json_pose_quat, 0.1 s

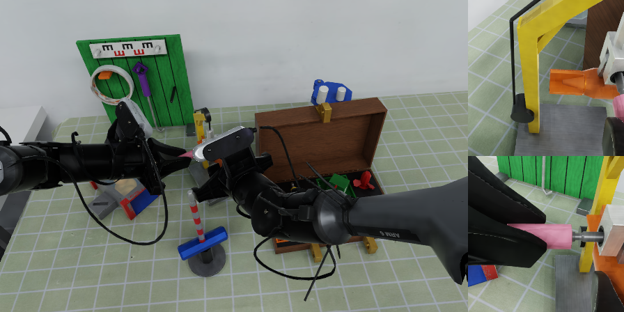R 418 81 119, 79 44 -43, 49 -87 1, 24. L 413 147 138, 41 -78 -48, -88 -47 1, 13. Camera 18 34 588, 66 3 -75, -1 -100 -5
{"right": {"position": [0.418, 0.081, 0.119], "rotation": [0.131, -0.818, -0.216, -0.516], "gripper": 0.024}, "left": {"position": [0.413, 0.147, 0.138], "rotation": [0.267, 0.740, -0.439, 0.435], "gripper": 0.013}}

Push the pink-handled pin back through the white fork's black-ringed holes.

{"right": {"position": [0.421, 0.077, 0.118], "rotation": [0.128, -0.820, -0.210, -0.517], "gripper": 0.000}, "left": {"position": [0.408, 0.160, 0.137], "rotation": [0.258, 0.741, -0.443, 0.433], "gripper": 0.000}}
